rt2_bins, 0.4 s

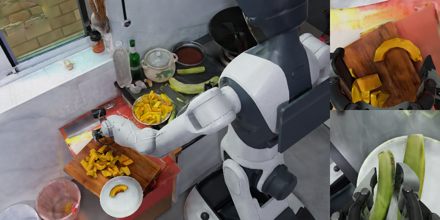R 259 -31 51, 35 55 -76, 75 -65 -12, 28. L 510 451 -64, 54 5 -84, -12 -98 -14, 108. Camera -392 706 1326, 48 -35 -80, -58 -81 0

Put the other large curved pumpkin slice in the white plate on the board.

0 128 128 128 129 128 128 255 126 120 115 128 128 130 26
